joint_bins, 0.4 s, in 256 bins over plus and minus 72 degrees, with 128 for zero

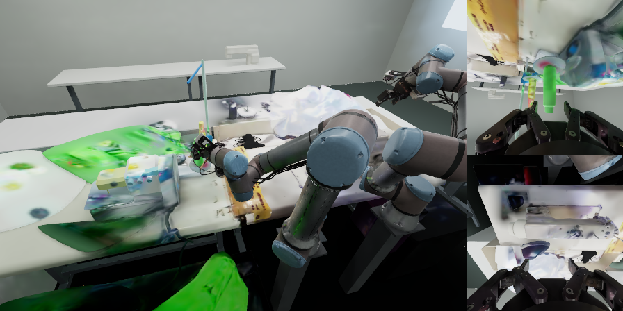R joints 45 -127 112 -95 -71 -41, 372 -311 571, 47 -1 -88, 1 100 0, 87. L joints 130 -95 141 -204 -110 8, 356 610 471, 89 31 -35, -33 94 0, 63. Camera -459 662 1048, 77 -19 -61, -24 -97 0

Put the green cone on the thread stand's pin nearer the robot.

128 128 128 128 128 128 254 128 128 128 128 128 128 181
